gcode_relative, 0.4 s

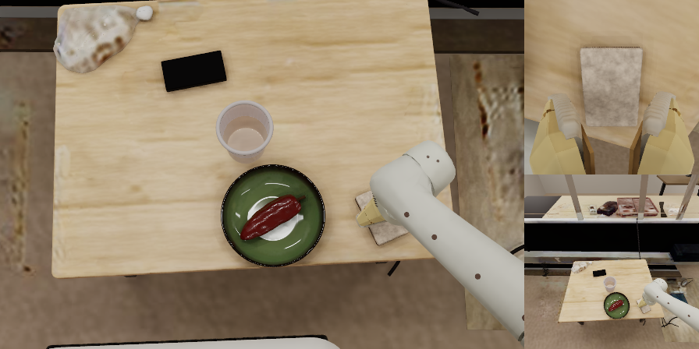R 420 -280 49, 0 0 -100, 37 -93 0, 91. Camera 162 -34 1355, 25 -1 -97, -4 -100 0

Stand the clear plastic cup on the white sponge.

G91 G1 X26.4 Y18.4 Z13.7 A0.5 B0.5 C-1.0 S92.2
